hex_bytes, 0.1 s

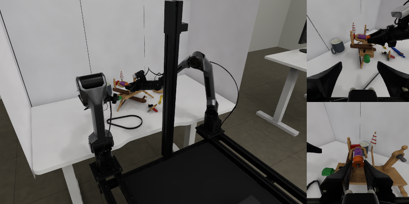R -151 560 1164, -85 26 46, 48 1 88, 30. L -250 566 1043, 28 41 87, 95 1 -31, 100. Camera 705, 0 50 87, 100 0 0

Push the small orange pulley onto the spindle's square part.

7F97FE7F3800800800C8C800800800800800800000
